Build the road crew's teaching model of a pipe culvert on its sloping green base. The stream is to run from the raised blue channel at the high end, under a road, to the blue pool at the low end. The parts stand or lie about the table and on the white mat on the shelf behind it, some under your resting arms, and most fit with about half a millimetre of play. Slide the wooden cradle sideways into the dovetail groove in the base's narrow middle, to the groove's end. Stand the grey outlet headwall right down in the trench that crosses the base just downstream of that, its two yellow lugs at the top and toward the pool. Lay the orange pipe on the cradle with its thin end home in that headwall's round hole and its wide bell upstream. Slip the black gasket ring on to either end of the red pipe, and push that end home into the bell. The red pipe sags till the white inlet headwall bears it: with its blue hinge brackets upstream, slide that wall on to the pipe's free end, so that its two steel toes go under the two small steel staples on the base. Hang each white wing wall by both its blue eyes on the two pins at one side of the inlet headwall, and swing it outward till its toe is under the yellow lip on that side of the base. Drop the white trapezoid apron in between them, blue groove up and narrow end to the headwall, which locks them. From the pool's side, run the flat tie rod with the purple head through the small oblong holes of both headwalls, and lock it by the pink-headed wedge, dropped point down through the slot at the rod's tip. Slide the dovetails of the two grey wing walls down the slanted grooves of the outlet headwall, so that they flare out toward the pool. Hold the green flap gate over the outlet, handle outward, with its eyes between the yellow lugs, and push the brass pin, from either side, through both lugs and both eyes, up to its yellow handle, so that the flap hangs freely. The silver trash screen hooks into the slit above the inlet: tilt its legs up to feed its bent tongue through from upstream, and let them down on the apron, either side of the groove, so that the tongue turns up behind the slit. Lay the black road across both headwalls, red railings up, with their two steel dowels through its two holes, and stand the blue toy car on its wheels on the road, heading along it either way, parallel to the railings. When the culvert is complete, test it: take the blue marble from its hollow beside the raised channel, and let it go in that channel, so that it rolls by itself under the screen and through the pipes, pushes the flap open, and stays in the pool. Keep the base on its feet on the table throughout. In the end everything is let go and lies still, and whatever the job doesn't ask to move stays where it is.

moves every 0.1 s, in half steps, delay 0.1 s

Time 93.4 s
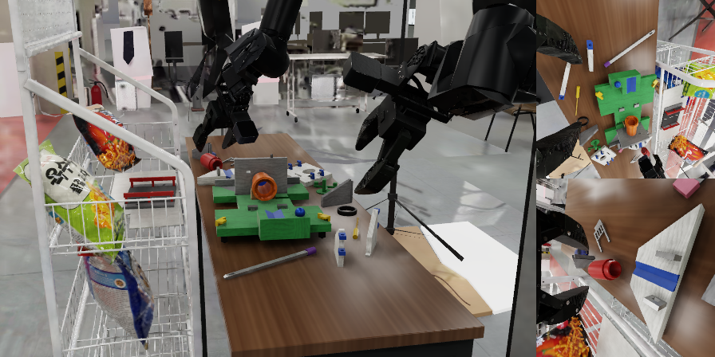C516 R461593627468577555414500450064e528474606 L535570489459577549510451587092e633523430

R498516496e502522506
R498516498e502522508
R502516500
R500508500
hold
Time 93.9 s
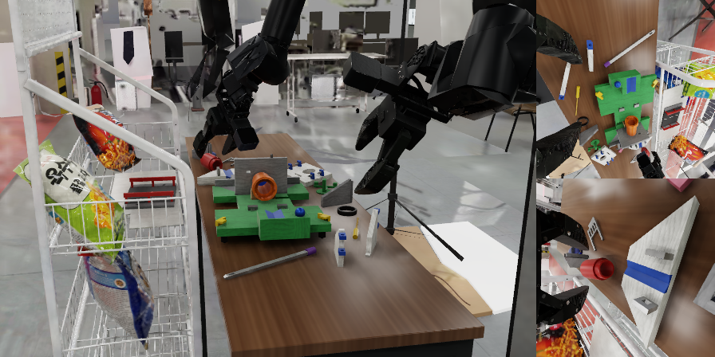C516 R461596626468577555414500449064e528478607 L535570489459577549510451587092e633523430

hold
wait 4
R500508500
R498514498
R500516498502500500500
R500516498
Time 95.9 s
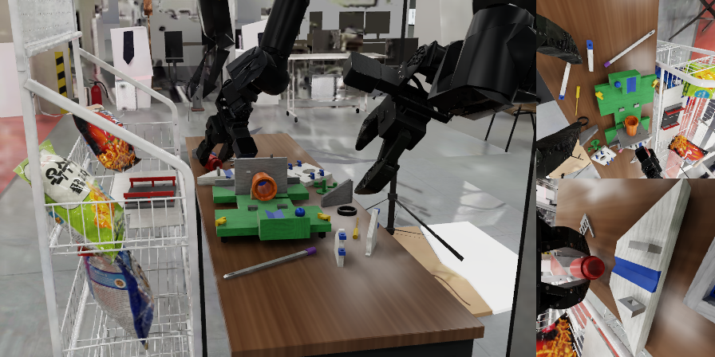C516 R461601626467576556413500450039e528482605 L535570489459577549510451587092e633522430

hold
R504462492496500498490
R506426484494500498490
R504398472492500500490
R514396464490500498490
R518396456486500494490
R518398452484500494490
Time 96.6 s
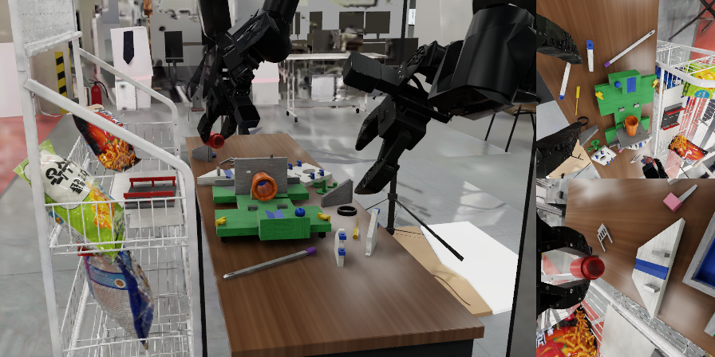C516 R463582619470581551413498450039e529464610 L535570489459577549510451587092e633522430

R522412436478500492490
R529428422472500490490
R527454420470500490490
R525478426470502490490
R520492448478502490490e508502532
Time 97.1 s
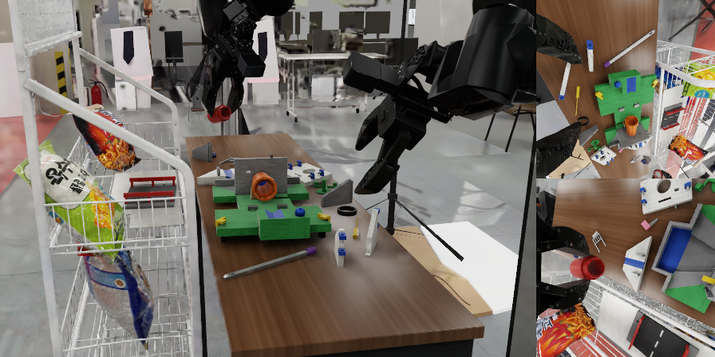C516 R470565603477592532412495452039e535448618 L535570489459577549510451587092e633522430

R518494446478500492490e508508532
R522500434472500490490
R520500448478500490490
R518500450478500492490
R522500438472502490490
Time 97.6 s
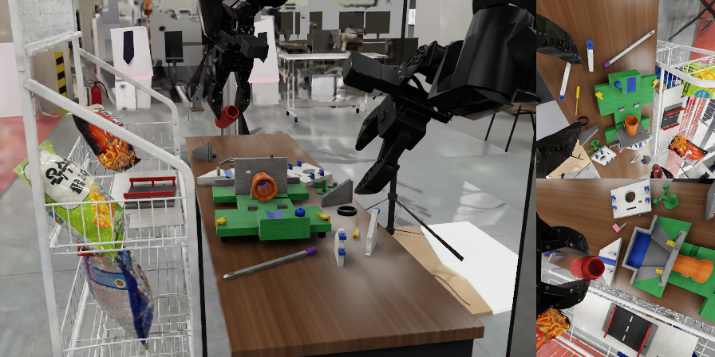C516 R475564589486598513412494454039e536449624 L535570489459577549510451587092e633522430

R518500450478502492490
R516498448478500492490
R522498436474500488490
R516500450480502492490
R516500450478502492490
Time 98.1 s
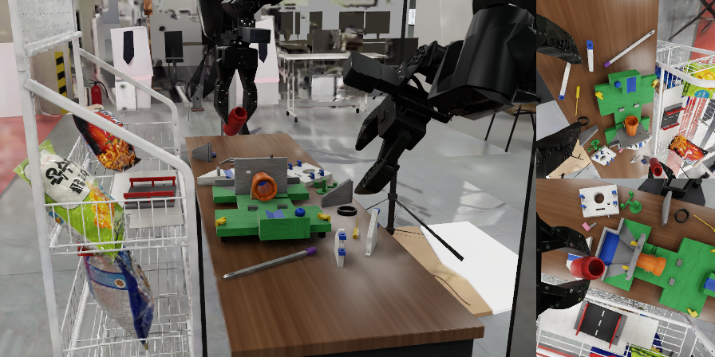C516 R481564574495600492411492456039e537453628 L535570489459577549510451587092e633522430

R522500438474502488490
R516500452480502490490
R516498450478500490490
R520498440474502488490
R516500452480502490490
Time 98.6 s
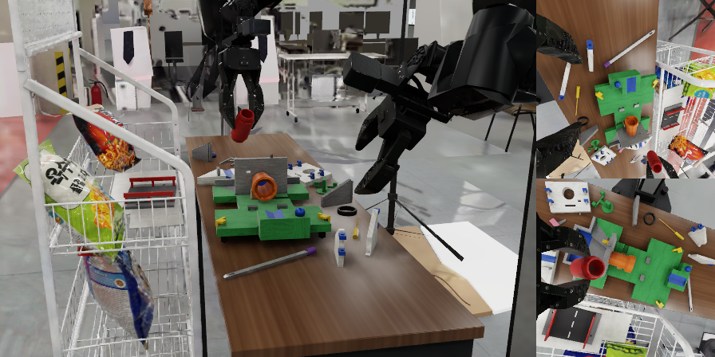C516 R486564561505596472409492458039e536458630 L535570489459577549510451587092e633522430

R516500450480500490490
R520498440474502488490
R518500454480502490490
R516500452480502490490
R520498438474502488490
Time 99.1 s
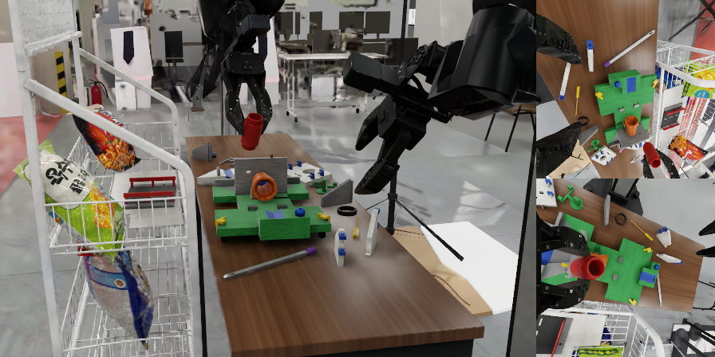C516 R492564547514588455408494460039e535464630 L535570489459577549510451587092e633522430

R518502452478500490490
R518510452480500490490
R520512440476502488490
R520514446480500488490
R516528452484500490490
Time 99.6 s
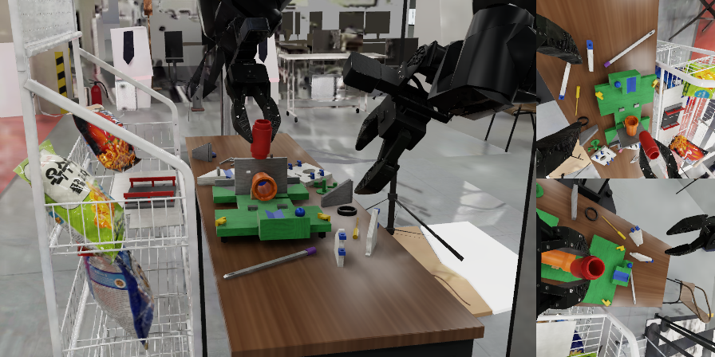C516 R497565533522575438408496462039e533473627 L535570489459577549510451587092e633522430

R516538448482502492490
R518540458486502492490
R514542468490500492490
R508540468492500496490
R510542474494502496490
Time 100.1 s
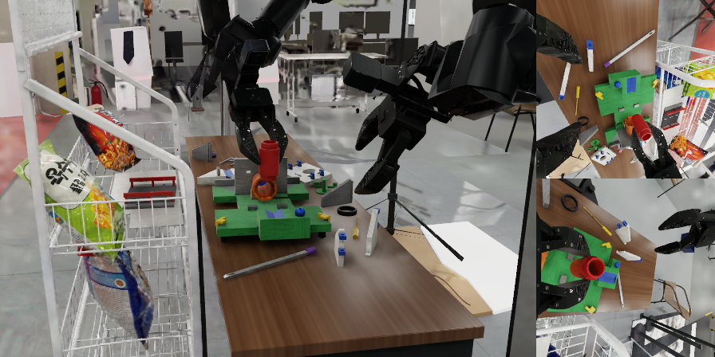C516 R501574522527565429407497463039e532485621 L535570489459577549510451587092e633522430

R506528482494502496490
R502522486
R502522490
R502520492498500498490
R502516492
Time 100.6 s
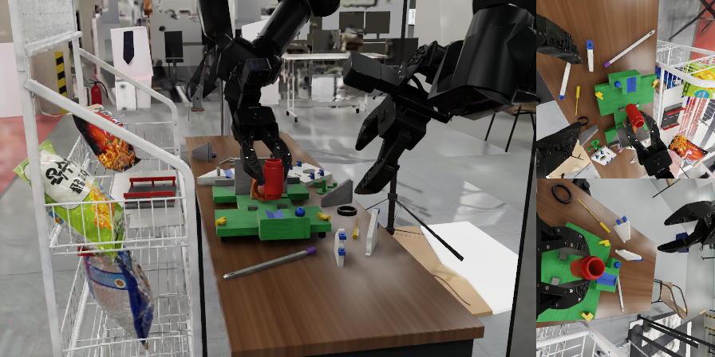C516 R503581518528562427407498463039e532492617 L535570489459577549510451587092e633522430

R502514494
R502512492496500500490
R500512494
R502514496
R500506496
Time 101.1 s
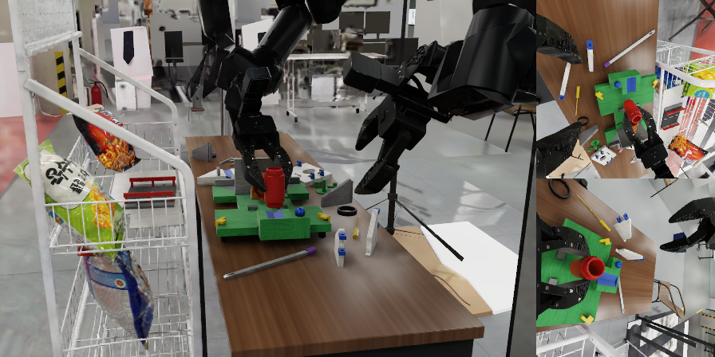C516 R503585517528560425407499464039e532496614 L535570489459577549510451587092e633522430

hold
hold
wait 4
R500506500
R500512498
R502516498
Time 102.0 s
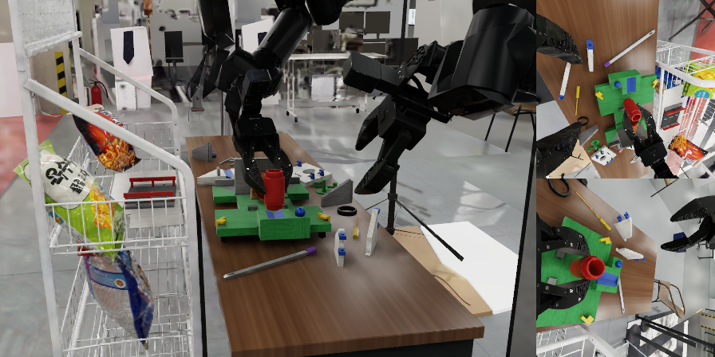C516 R503586516528560425407498464039e533497613 L535570489459577549510451587092e633522430

R502512498500500498490
R500508500
R498508500
R500504500
hold
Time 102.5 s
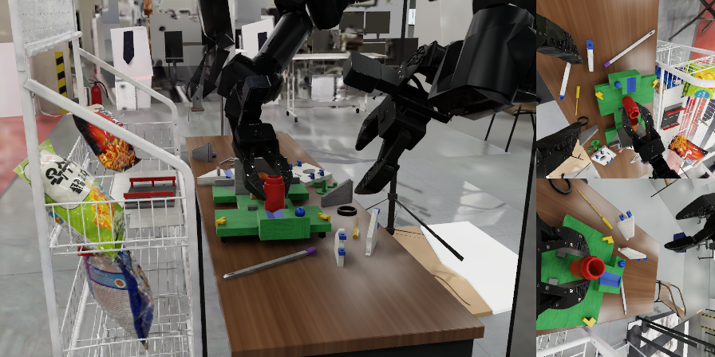C516 R503589516528560425407499463039e533499612 L535570489459577549510451587092e633522430

hold
hold
R502502502500502500518
R502502502500502500518
R500500502500500500516
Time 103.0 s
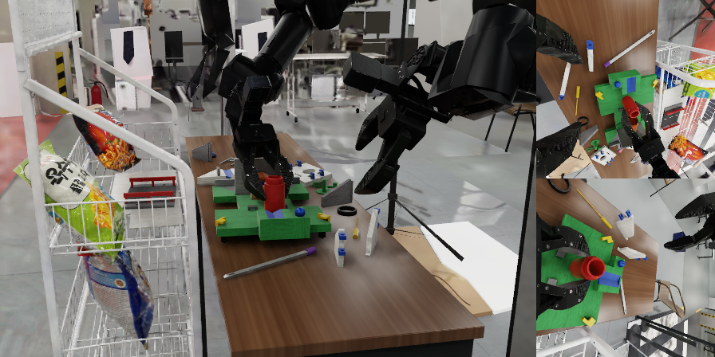C516 R504589515528560425407499464045e533499612 L535570489459577549510451587092e633522430

R498500502500500500507
hold
hold
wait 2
R494486516
R488472534
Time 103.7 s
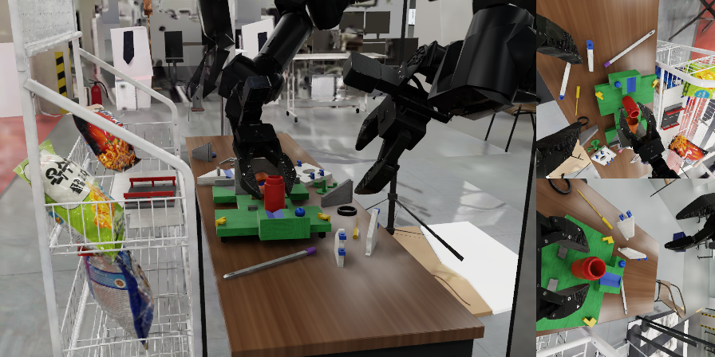C516 R504588516528560425407499464056e533498613 L535570489459577549510451587092e633522430

R490462550510506498500
R502462552518512496500
R518458548522516494508
R526462548526520492508
R530462548526520492510
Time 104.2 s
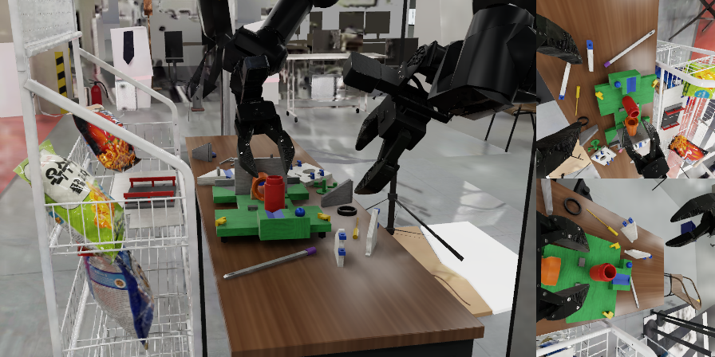C516 R503581529522569431403506475060e533485625 L535570489459577549510451587092e633522430

R530460548526520492506
R528466550526520492500
R526468550526520492500
R526474554526522492500
R524478554526522492500
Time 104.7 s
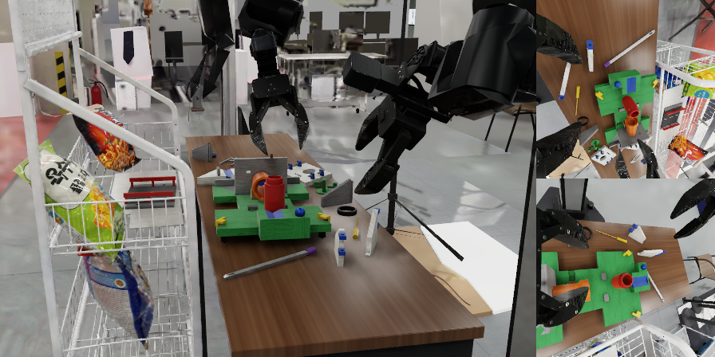C516 R509573542515583446401517498067e537469635 L535570489459577549510451587092e633522430

R524486554524522492500
R522492554524524492500
R524498558524526492500
R524498556522526492500
R522498556522526490500
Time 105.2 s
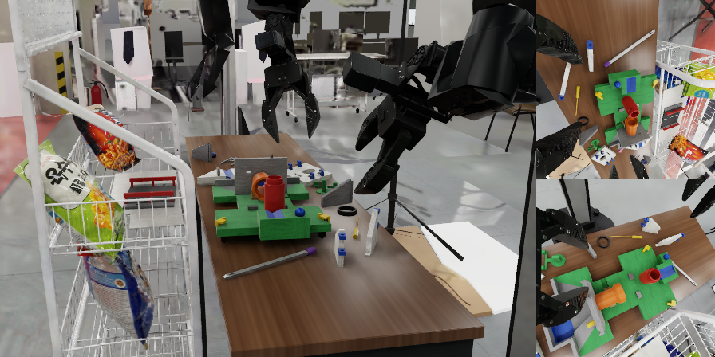C516 R515571556511592462406522525067e539462638 L535570489459577549510451587092e633523430

R522498556522526490500
R518500552522524492500 L504508528490506502475
R516504548520522492500 L508516558480514504475
R510504536514516494500 L510512566486516504478
R510512534516516494500 L508514560486516504490
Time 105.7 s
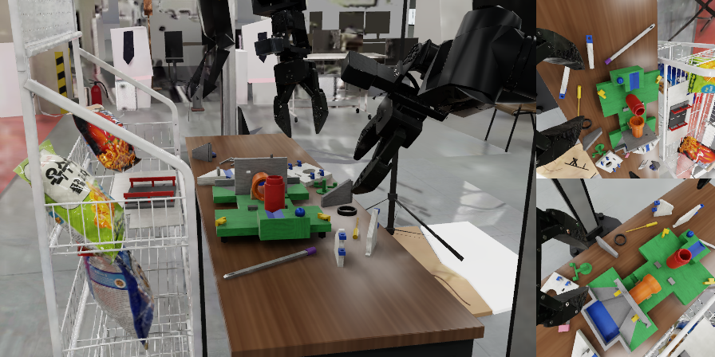C516 R520571569513596477416523548067e540460639 L536573495460580544515459590072e630525432

R512520538518518494500 L508522560480516504500
R510520536516516494500 L510518564484516502500
R512526536516516494500 L508522564486518502500
R514532538520516494500 L508530564484518502500
R514534534518514494500 L508530560484516502500e454516526
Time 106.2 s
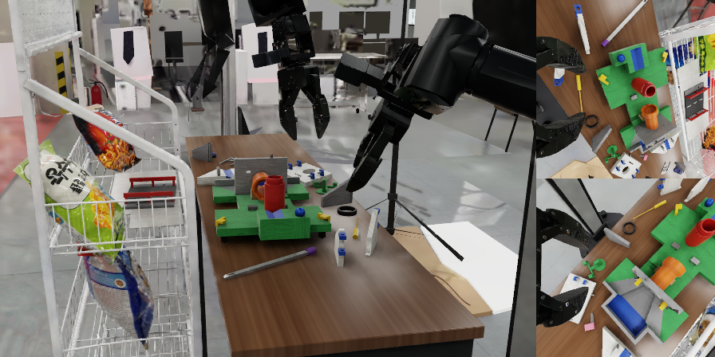C516 R523576577515598489425519563067e539460637 L538579509463586536528473592067e620530437

R512536534516514494500 L508532558484516502500e454514528
R512540536518516494500 L506536558482518502500
R514540536518516494500 L510536562484518500500
R512538534518516494500 L508540558486516500500
R512540536518516494500 L508544556486516500500
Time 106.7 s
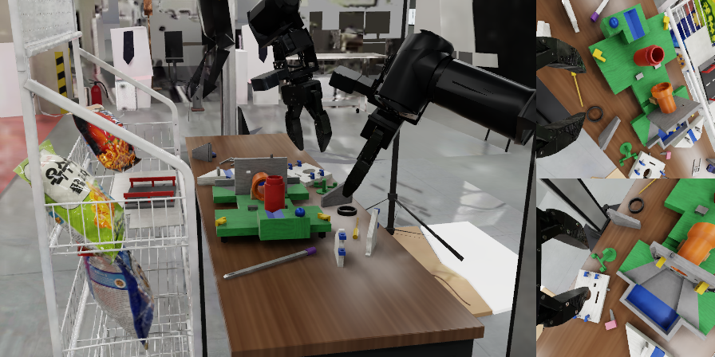C516 R527585585519598502435512575067e536462632 L540588523467590528541488590067e609535446

R512538532518514494500 L510542552486516498500e454504534
R508524522512510496500 L506526536490510498500e462494514
R504518518508508498500 L502520524492508500500
R504518518508508498500 L502522524492508500500
R506520518510506496500 L504522526494508500500
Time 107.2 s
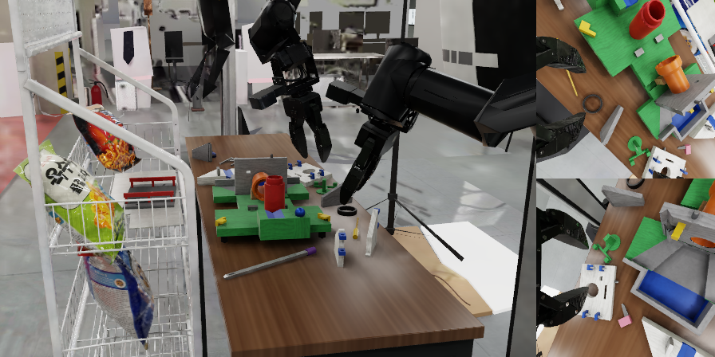C516 R529592591524597510444505583067e534466628 L541596533470593522550496587067e601536454

R504516514508506498500 L502518520494506500500
R502512512506506498500 L502514516496504500500e480494506
R504510510504504498500 L502512514496504500500e480490500
R502510508504502498500 L500512508496504500500
R504510508504504498500 L500512508496504500500
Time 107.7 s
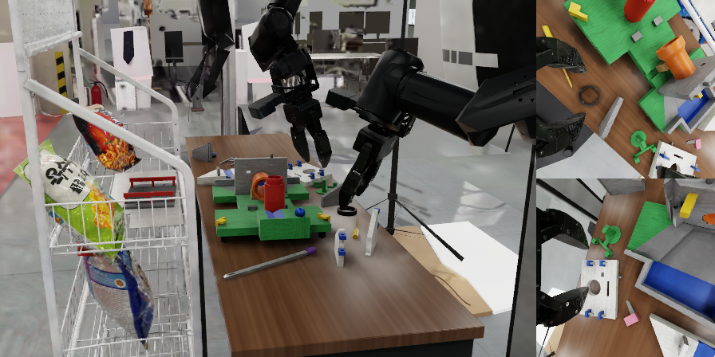C516 R530595594526595514448502585067e533468625 L542600537471594519554499584067e597536457

R502510508504504500500 L500510512
R502508508504502500500 L502508512496504500500
R502504504 L502504506
hold
hold
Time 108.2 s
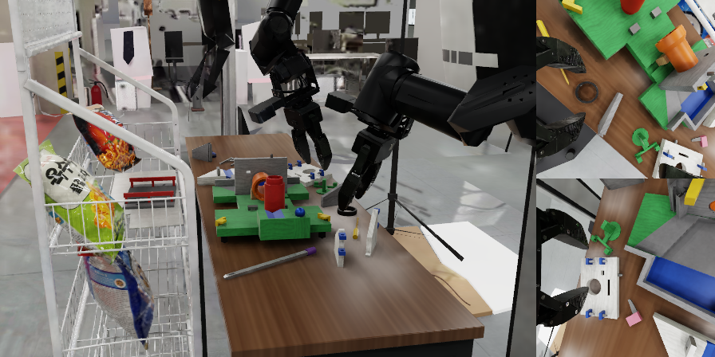C516 R531597595527595516449500586067e532469625 L542602539472594518556501583067e595537459

hold
L498506500
L498512502
L496514502
L498514502
L498510502
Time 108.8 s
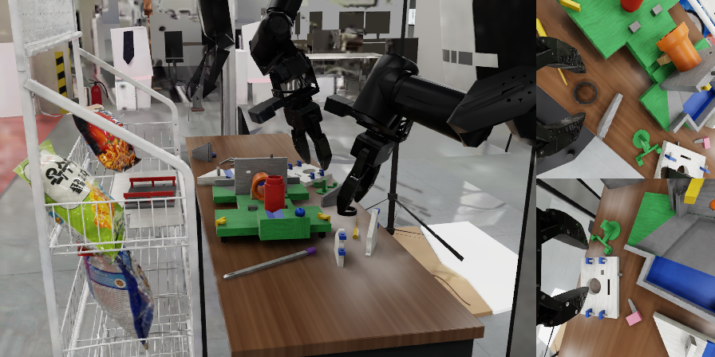C516 R530597595527595516449500586067e532469624 L541604539472594518556501583067e595537460

L500504502500500500460
L502500502502500500460e496494494
L500500502502500500463e496494494
L500500498500500500481
L500500500500500500482
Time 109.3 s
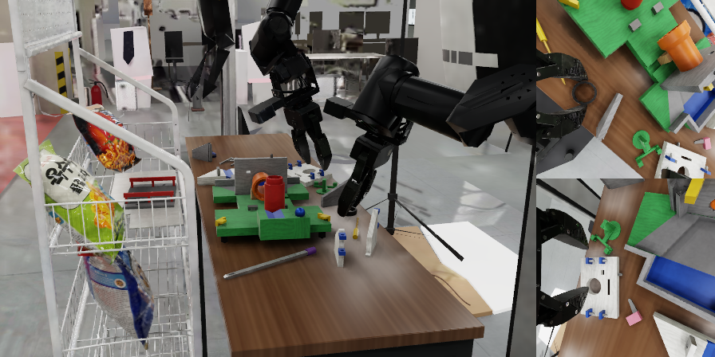C516 R531597595527595516449500586067e532469624 L541605539471594518556501583041e595536459

L500500500500500500482
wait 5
L500464500
L500428500
L478404494500506502490
L462402488500512502490
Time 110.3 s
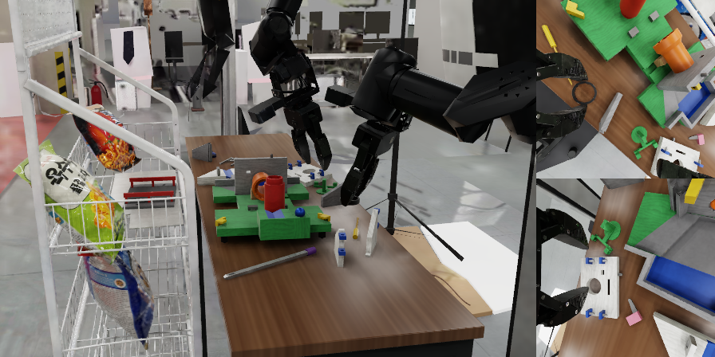C516 R531597595527595516449500586067e532469624 L542596539473595518557501582041e592534458

L442424476500518504490e422424467
L434448470498522502490e424414465
L432462458494522504490
L434464466496522502490
L434468466496522502490e452438496
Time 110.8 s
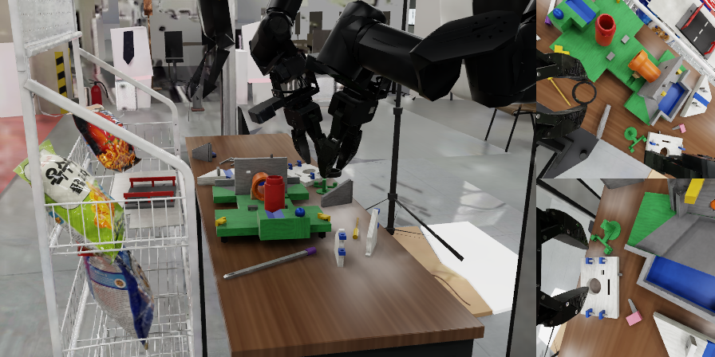C516 R531597595527595516449500586067e532469624 L531582533477595522571501570041e577519453

L434468470498520502490e458438494
L434468464496522502490
L434468466496522502490
L436466472498520504490
L444472470496522502490e470396472
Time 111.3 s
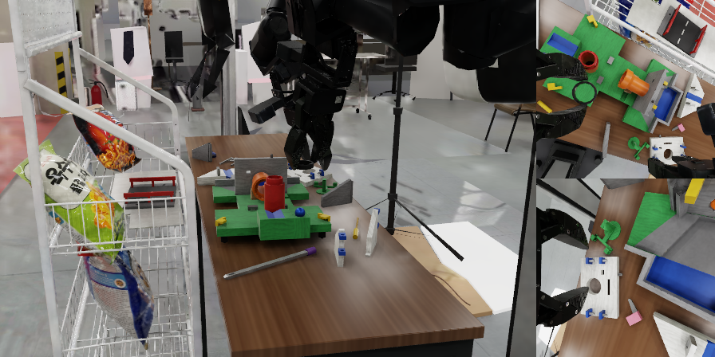C516 R531597595527595516449500586067e532469624 L516575526483595526584500555041e568505452

L450482464494520502490e476396478
L452486460492516504490
L464492468494512502490
L476494480496508500490
L484506488498506500490
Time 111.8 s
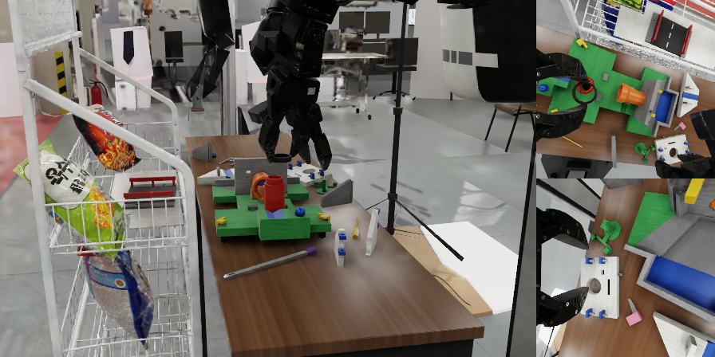C516 R531597595527595516449500586067e532469624 L505571520486596526591502542041e563487449

L490514494
L496518494
L496514496498502500490
L496516498e496492504
L496516498
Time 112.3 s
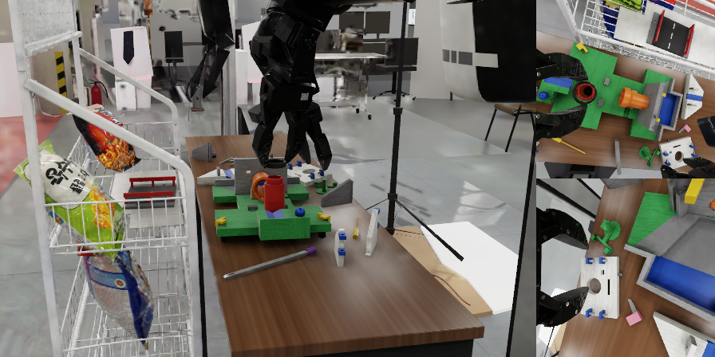C516 R531597595527595516449500586067e532469624 L503574518487596526592502539041e563486449

L494512494500502500490
L496506498
L498502498
hold
hold
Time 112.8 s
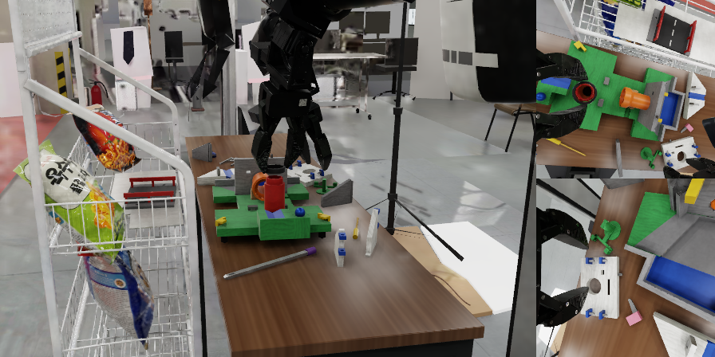C516 R531597595527595516449500586067e532469624 L503576518488596526592502538041e563485449

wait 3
L498504498
L500510496
L502512494498502500490
L504514494
L504510498
L502504500
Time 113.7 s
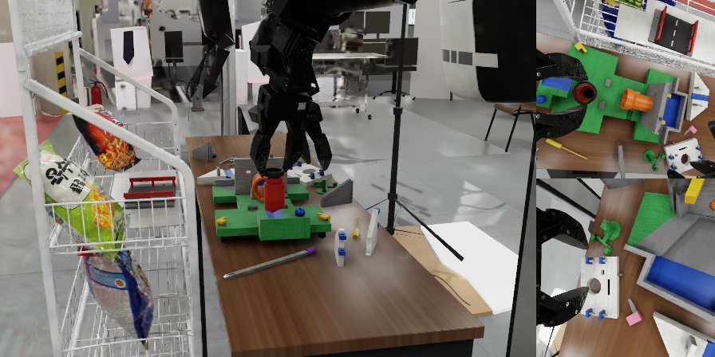C516 R531597595527595516449500586067e532469624 L502577517487596525593503537041e563485449

hold
hold
L502502502
L502502502
hold
hold
hold
L502502502
L504502502
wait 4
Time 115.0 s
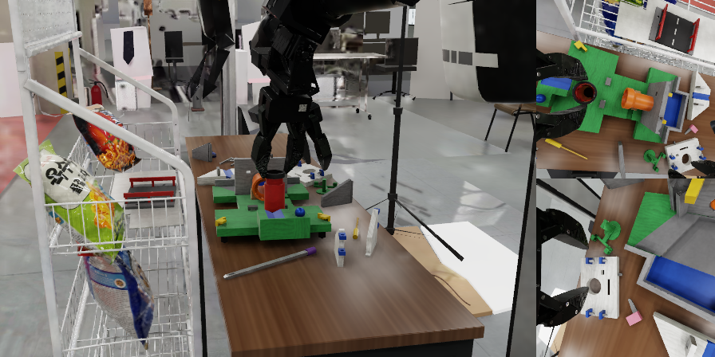C516 R531597595527595516449500586067e532469624 L503578517487596525593502537041e563486449

L500502500
hold
L500504500
L500506500
L500506498
L500506498
L500510498
L500512498
L498512496
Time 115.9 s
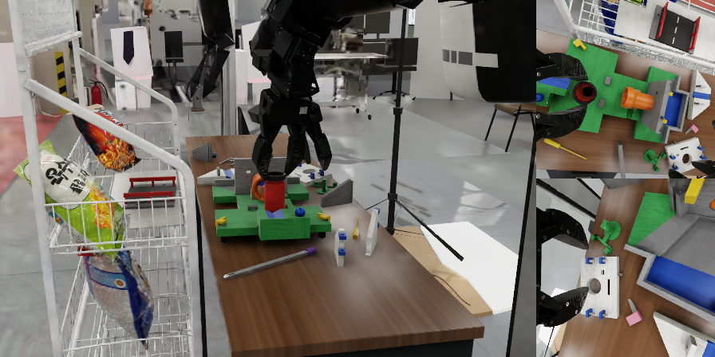C516 R531597595527595516449500586067e532469624 L503579517487596526593502537041e563487449

L498512498
L500508498
L502506500
hold
hold
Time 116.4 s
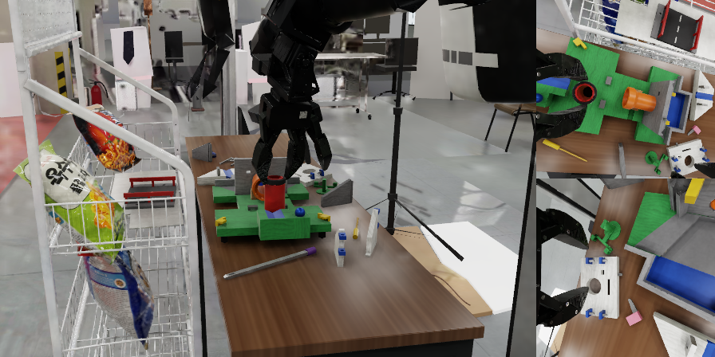C516 R531597595527595516449500586067e532469624 L503581517487596526593502537041e563488450

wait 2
R502510502
R502518502
R502520500
R500512500
R500510500
R500514500
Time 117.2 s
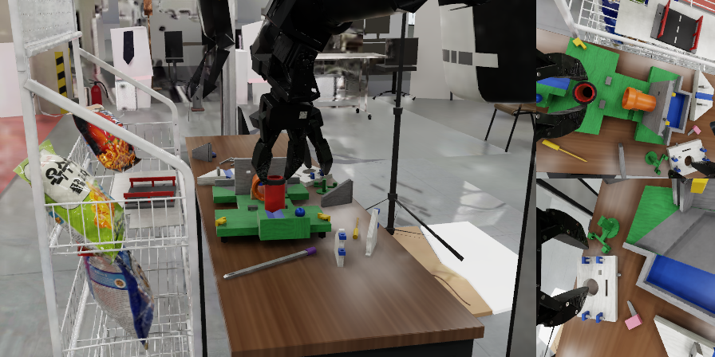C516 R531600596527595517449500586067e532471624 L503581517487596526593502537041e563488450

R502516500
R502516500
R500510500
R500504500500500500460
R498502498500500500460
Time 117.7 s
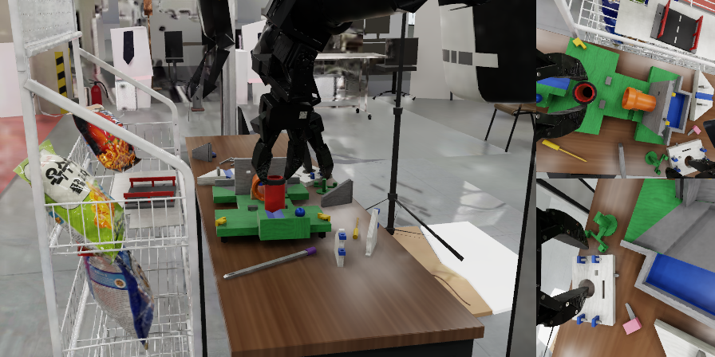C516 R532603596527595517449500586063e531473623 L503581517487596526593502537041e563488450

R498502498500500500464
R500500500500502500481
R500500500500502500481
R500500500500500500481
hold
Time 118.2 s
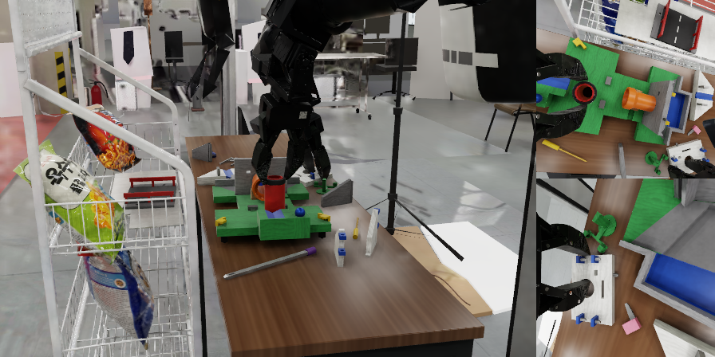C516 R532603596527595517449500586044e531473623 L503581517487596526593502537041e563488450

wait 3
L500500498502502500518
L500500498502502500518
L500500496500500500515
L498496502500500500506
L498494504
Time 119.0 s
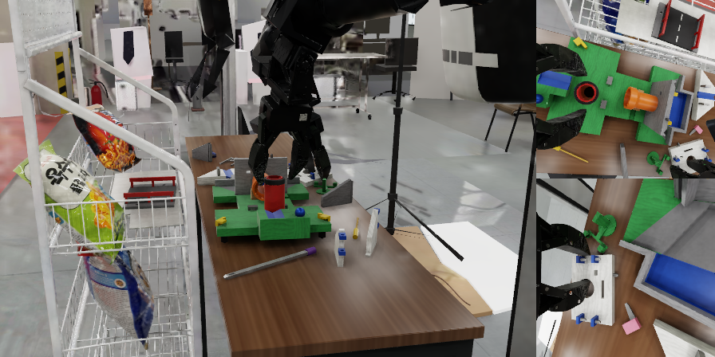C516 R532603596527595517449499586044e531473623 L503582516488596526593502537057e563488449

L498496504
L496496502
hold
R498470496498498502490 L498480500
R496440492496494504490 L500464500
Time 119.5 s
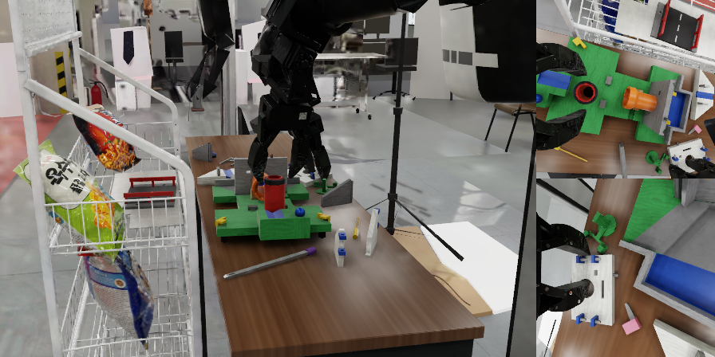C516 R532602596527595517449499586044e532472624 L503581517488596526593502537058e564487449

R492438480488484510490 L508448500502512508485
R492452470482474516490 L518444498504522516485
R496460464480472518490 L526450496504528518476
R496458460480472516490 L528456498504530518483
R496458460480472516490 L530460498504530518489
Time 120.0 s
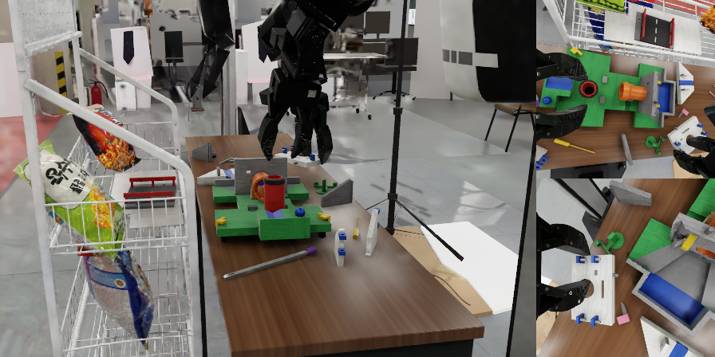C516 R529590592513599510434501575044e536463633 L506569517482593531597511522038e568481441

R494458462480472518490 L530462496504528518500
R496458462480472518490 L530464496502528518500
R496458462480472516490 L530466496502528520500
R496458462480472516490 L530466498502530520500e546496460
R494458464482472518490 L532470496502528520500e548498462
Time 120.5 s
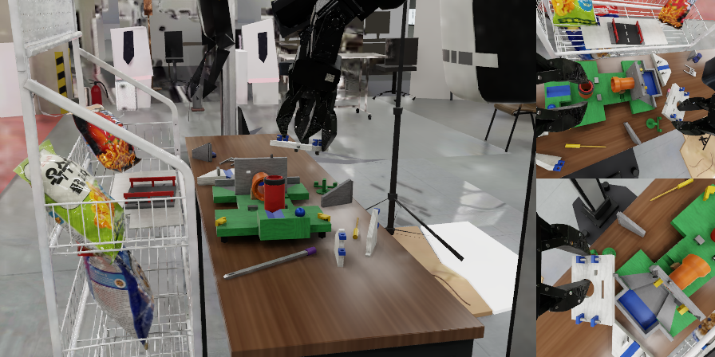C516 R527581583497600494417501555044e543459643 L512558517475588540596528497031e578475430

R496460464482472516490 L530470500504528520500
R496462462482472516490 L532472498502528520500
R494468462486470516490 L528472496502526520500
R494474460488468516490 L530474498502526520500
R492480460492468516490 L530478496502526522500
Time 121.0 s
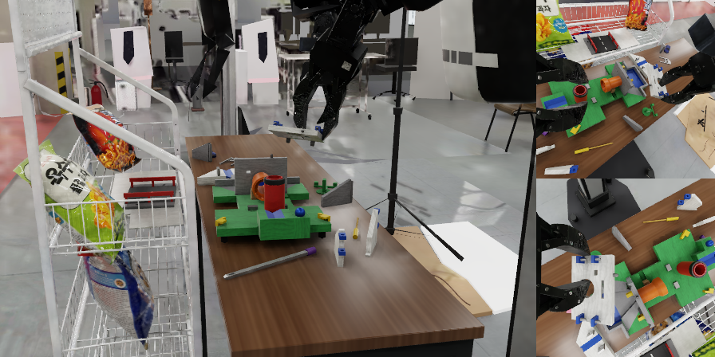C516 R525572574485596477405492529044e549458650 L520549518470581550583548472031e592474421

R494486460494468516490 L530478498502526522500
R494492458496466516490 L530480496502524522500
R496496458498466514490 L528480498502524522500
R496498460500464512490 L518490498502514512500
R494496460500464512490 L504500498
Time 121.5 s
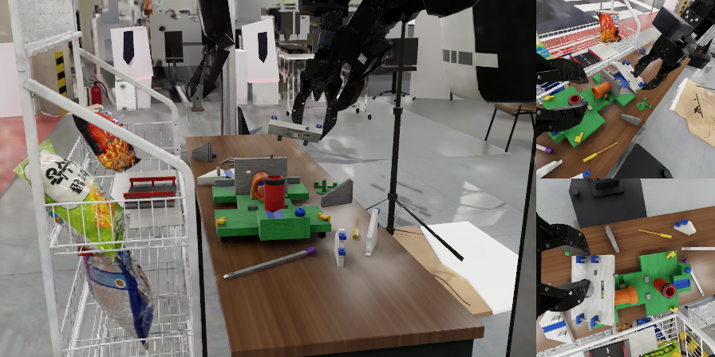C516 R523571566480593470402480502044e548457647 L526544518467574558567562458031e601474417

R494496460500464508490 L500502498
R496498460500464506490
R490496460500464506490
R492494462502464504490
R490492462502464502490
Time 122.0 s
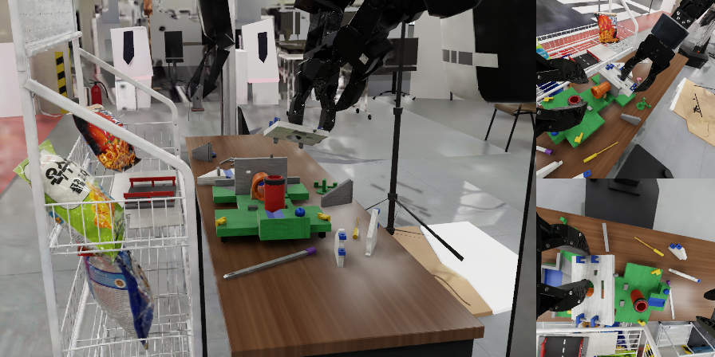C516 R521570555485592465409474469044e543454641 L526544518467574559566563458031e602474416

R488492462500464500490
R486492462496466498490
R486492464494466496490
R486492466492468492490
R486492466490468490490
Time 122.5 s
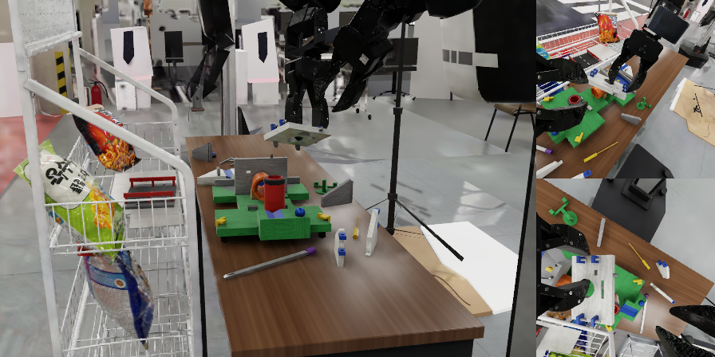C516 R520568546500592460423474441044e540453634 L526544518467574559566563458031e602474416

R484492466488468488490
R484490466488470488490
R482490468488470488490
R484490466486470488490
R484492466486470488490
